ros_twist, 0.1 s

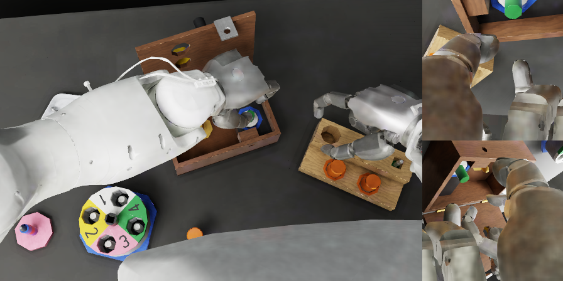R 407 -174 134, -1 50 -87, -100 -1 0, 48, tips -52 -69 199, -49 -124 198, -22 -77 97, -3 -81 92, 17 -86 82. L 469 -64 111, 3 -18 -98, 74 -66 14, 21, tips -42 86 193, -40 114 193, -17 81 98, 1 83 91, 21 85 83. Camera 196 38 899, 27 -3 -96, -10 -99 0

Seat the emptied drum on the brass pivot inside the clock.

right_twist: {linear: {x: 0.000, y: 0.000, z: 0.000}, angular: {x: 0.00, y: 0.00, z: 0.00}}
right_gripper: {position: 0.050}
right_thumb: {thumb_x: 0.000, thumb_y: 0.000, thumb_z: 0.000}
right_index: {index_x: 0.000, index_y: 0.000, index_z: 0.000}
right_middle: {middle_x: 0.000, middle_y: 0.000, middle_z: 0.000}
right_ring: {ring_x: 0.000, ring_y: 0.000, ring_z: 0.000}
right_little: {little_x: 0.000, little_y: 0.000, little_z: 0.000}
left_twist: {linear: {x: -0.051, y: 0.094, z: 0.194}, angular: {x: 0.17, y: 0.11, z: 0.53}}
left_gripper: {position: 0.024}
left_thumb: {thumb_x: 0.000, thumb_y: 0.000, thumb_z: 0.000}
left_index: {index_x: 0.000, index_y: 0.000, index_z: 0.000}
left_middle: {middle_x: 0.000, middle_y: 0.000, middle_z: 0.000}
left_ring: {ring_x: 0.000, ring_y: 0.000, ring_z: 0.000}
left_little: {little_x: 0.000, little_y: 0.000, little_z: 0.000}
